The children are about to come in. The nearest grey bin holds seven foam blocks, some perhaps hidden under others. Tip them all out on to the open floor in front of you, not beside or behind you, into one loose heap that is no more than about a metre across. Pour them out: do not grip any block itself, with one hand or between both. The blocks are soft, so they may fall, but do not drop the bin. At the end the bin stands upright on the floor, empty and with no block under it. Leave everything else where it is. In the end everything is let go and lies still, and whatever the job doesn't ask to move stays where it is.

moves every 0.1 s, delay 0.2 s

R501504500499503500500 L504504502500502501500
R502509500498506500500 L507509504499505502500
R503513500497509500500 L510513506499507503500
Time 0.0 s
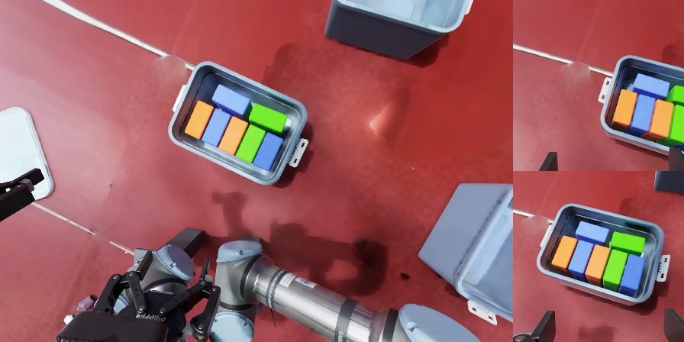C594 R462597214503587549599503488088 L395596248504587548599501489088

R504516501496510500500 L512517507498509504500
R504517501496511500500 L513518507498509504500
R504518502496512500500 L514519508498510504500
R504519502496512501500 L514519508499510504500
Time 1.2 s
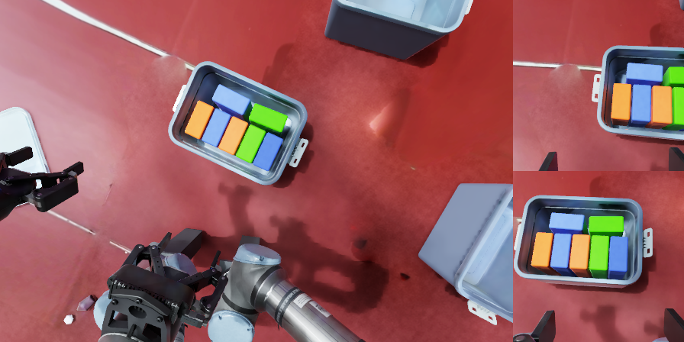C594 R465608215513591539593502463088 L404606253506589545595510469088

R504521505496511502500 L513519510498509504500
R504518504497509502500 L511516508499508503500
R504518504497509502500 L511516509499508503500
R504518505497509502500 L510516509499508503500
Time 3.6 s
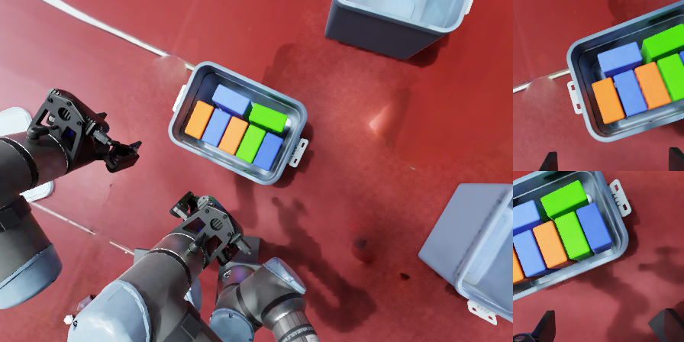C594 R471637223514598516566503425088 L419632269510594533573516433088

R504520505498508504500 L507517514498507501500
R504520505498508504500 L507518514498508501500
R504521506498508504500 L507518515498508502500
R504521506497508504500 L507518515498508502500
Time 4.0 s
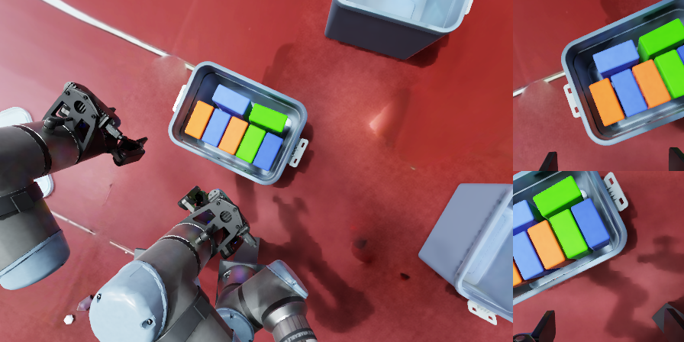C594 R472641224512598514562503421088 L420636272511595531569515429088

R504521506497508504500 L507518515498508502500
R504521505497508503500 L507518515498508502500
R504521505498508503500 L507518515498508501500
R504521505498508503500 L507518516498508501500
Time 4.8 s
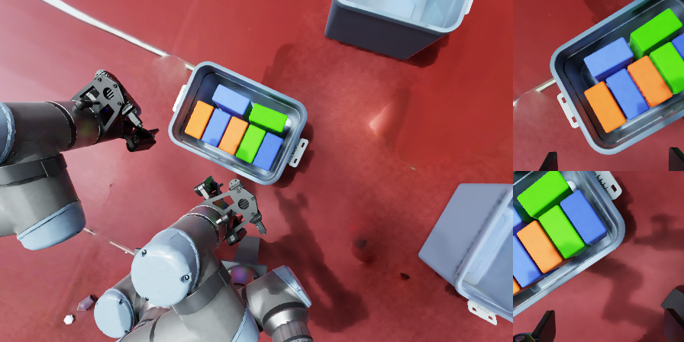C594 R473651226507599508550504414088 L424644279512596525558514420088

R504518505499507503500 L506516513498506502500
R504518504499506503500 L505516513498507502500
R503518504499506503500 L505517514498507501500
R503519504499506503500 L505517515498507501500
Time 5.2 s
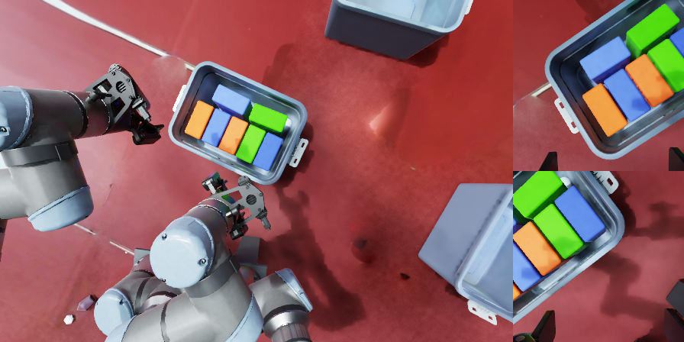C594 R474656228505600507545504411088 L425649282512597523553513416088

R503519504498507503500 L506518515498507501500
R504520504498507503500 L506518516498507501500
R504520504498507503500 L507519516498508501500
R504520504499507503500 L506519516498508501500
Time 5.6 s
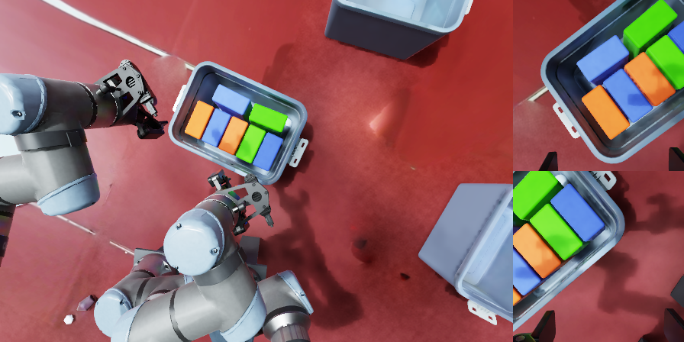C594 R475660229503600505540504408088 L427653285513597520548512413088

R503519504499507503500 L506517514499507501500
R503519504499507503500 L506517514499507501500
R503519504499507503500 L506517514499507501500
R503519503499507503500 L506518515498507501500
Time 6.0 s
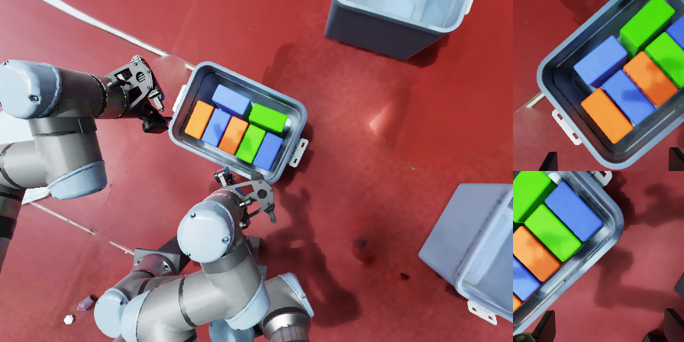C594 R476664229501600504535504406088 L428657289513597518543511410088

R503520503499507503500 L506519515498507501500
R503520503499507503500 L506519516498507501500
R503520503499507503500 L506519516498507501500
R503520503499507503500 L506519516498507501500
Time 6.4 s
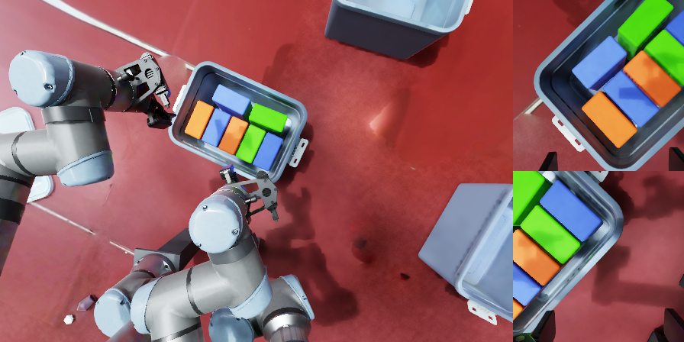C594 R477670230498600504529504404088 L430662292514598516537510408088

R503519503499506502500 L505517514499507501500
R503518503499506502500 L505518514499507501500
R503518503499506502500 L505518514499507501500
R503519502499506502500 L506518515499507501500
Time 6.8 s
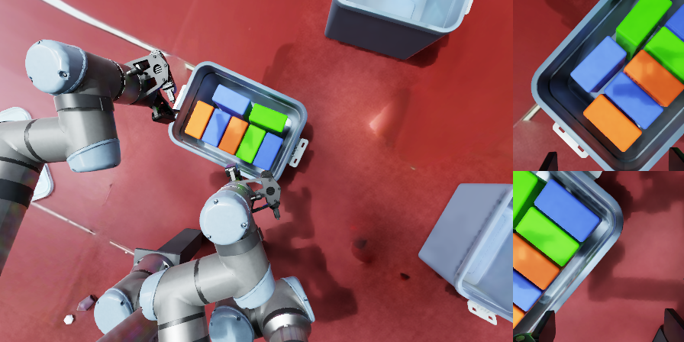C594 R477674231496600503524504403088 L431666296514598514532509406088

R503519502500506503500 L506519515498507501500
R503519502500506503500 L506519515498507501500
R502519502500507503500 L506519515498507501500
R502519502499507502500 L506519515498507501500
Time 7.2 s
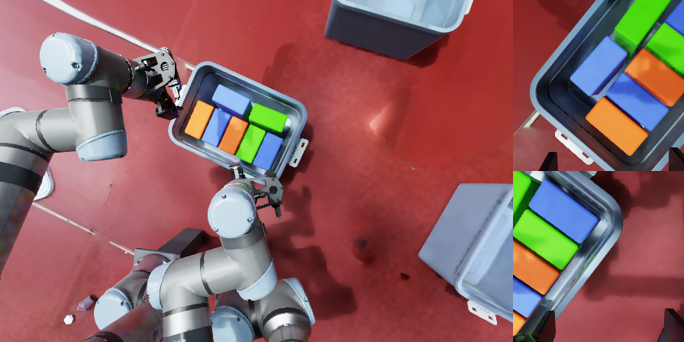C594 R478678232495600503519504402088 L432670299514598512527508404088

R502518502499506502500 L505518514499507501500
R502518502499506502500 L505518514499507501500
R502518502499506502500 L505518514499507501500
R502518501500506502500 L505519515499506501500
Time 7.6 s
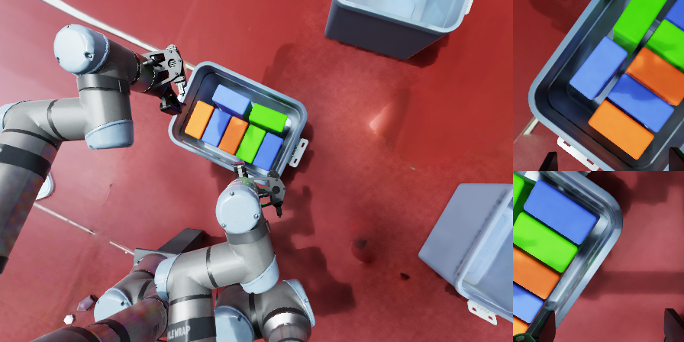C594 R479683232493600502513503401088 L434675303514599510521507402088

R502518501500506502500 L505519515499506501500
R502518501500506502500 L505520515498506501500
R502518501500506502500 L505520515498507501500
R502518501499506502500 L505520515498507501500
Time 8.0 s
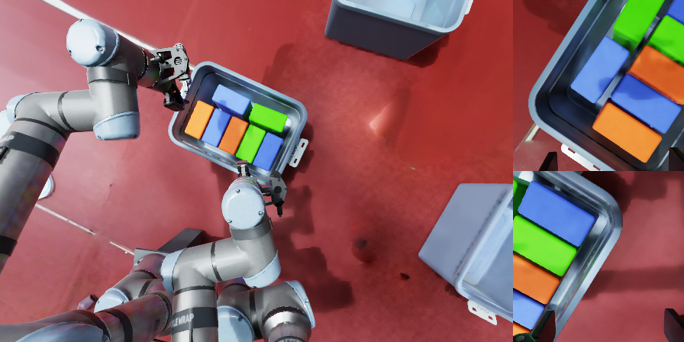C594 R479687232491600503509503400088 L435679306513599508515506401088

R502517501499506502500 L505518514499507501500
R502517501499506502500 L505518514499506501500
R501517501500505502500 L505519514499506501500
R501517501500505502500 L505519515499506501500
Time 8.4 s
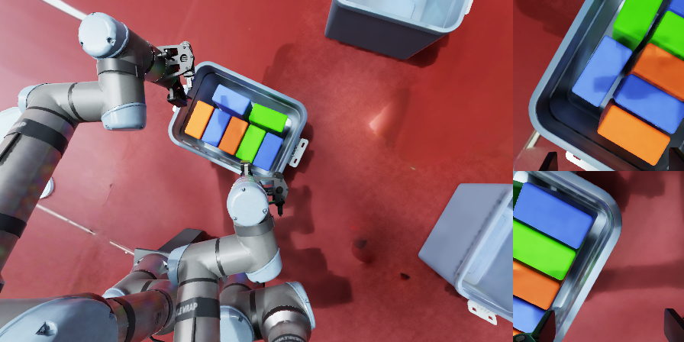C594 R479691233490599503504503400088 L436683309513599506510505401088

R501517501500505502500 L505520515499507501500
R501517501500506502500 L505520515499507501500
R502517501500506502500 L505520515499507501500
R502517501500506502500 L505520515499507500500
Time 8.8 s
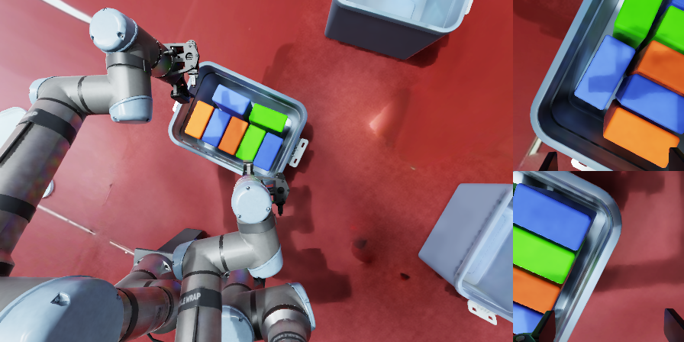C594 R480695233488599503499503400088 L437688313512599504504504400088

R502516501500506502500 L505518514499506500500
R501516501500506502500 L505518514499506500500
R501516501500505501500 L505519514499506500500
R501516501500505501500 L505519514499506501500
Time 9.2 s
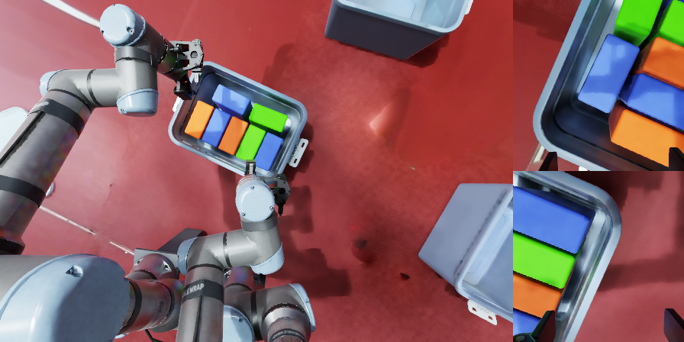C594 R480699233487599504495503400088 L438692316512599503500503400088

R501516501500505501500 L505520514499506501500
R501516501500506502500 L505520514499506501500
R501517501500506502500 L504520515499507501500
R501517500499506502500 L504520515499507501500
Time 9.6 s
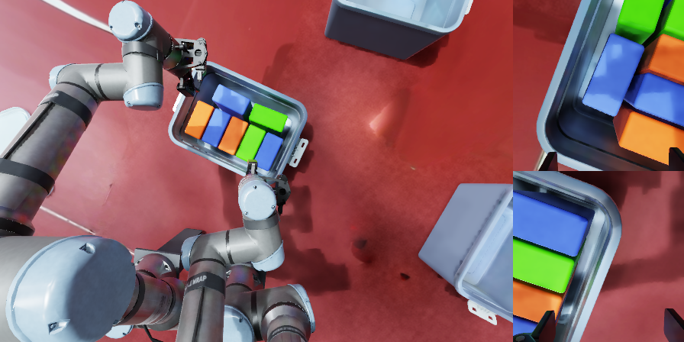C594 R480703234486599504490503401088 L440697320512599502494502400088

R501516500499505502500 L504519514499506501500
R501515500499505502500 L504519514499506501500
R501515500500505502500 L505519514499506500500
R501515501500506502500 L505520514499506500500
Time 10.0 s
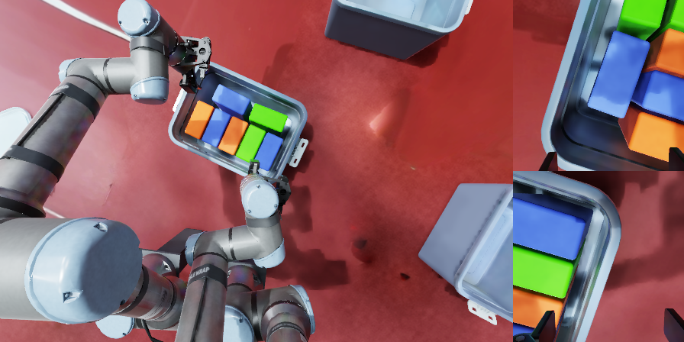C594 R481707234485599505485502401088 L441702323511599500489502401088

R502516501500506502500 L505520514499506500500
R502516501500506501500 L505520514499506500500
R502516501500506501500 L505520514500507501500
R501516500500506501500 L505520514500507501500
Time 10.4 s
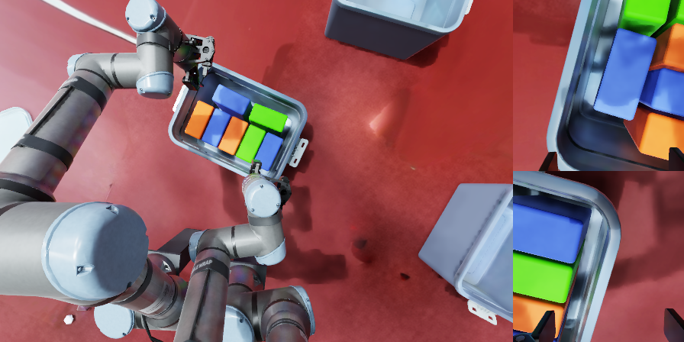C594 R481711234483598505481502402088 L442706326511599499484501401088

R501515500500505502500 L504519514500506501500
R501515500500506502500 L504519514500506501500
R501515500500506502500 L504519514500506501500
R501516500500506502500 L505520514500506500500
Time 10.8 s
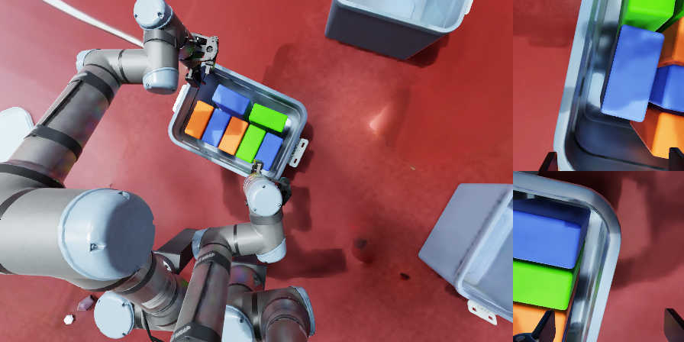C594 R481714234482598506476502403088 L443711330510599498479501402088

R501516500500506502500 L505521514499507500500
R501516500500506502500 L505521514499507500500
R502516500500506502500 L505521514499507501500
R502516500500506502500 L505520514500507501500
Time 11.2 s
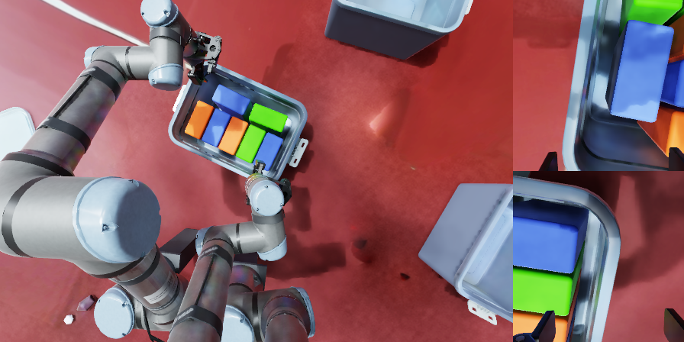C594 R481718234481598507471501404088 L444715333510599498473500404088

R502515500500505501500 L504519514500506501500
R501514499500505501500 L504518513500506501500
R501513499500505501500 L504517511500505500500
R501512499500504501500 L504516510500505500500
